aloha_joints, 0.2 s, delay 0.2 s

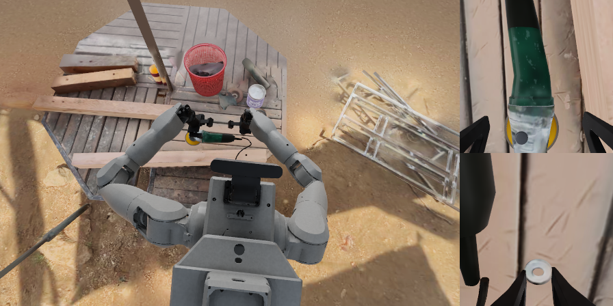R joints -41 -21 60 73 32 -35 78, 592 -6 13, -4 13 -99, 99 11 -2, 23. L joints 28 54 -41 -104 -9 31 78, 511 226 147, -1 -35 -94, -100 1 1, 84. Camera -2 31 1299, 33 2 -94, 11 -99 2
[0.489, 0.942, -0.710, -1.809, -0.150, 0.544, 1.366, 0.93, -0.709, -0.359, 1.040, 1.280, 0.564, -0.618, 1.367, 0.25]

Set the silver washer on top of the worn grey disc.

[0.489, 0.942, -0.710, -1.809, -0.150, 0.544, 1.366, 0.94, -0.760, -0.392, 1.037, 1.355, 0.566, -0.658, 1.445, 0.11]
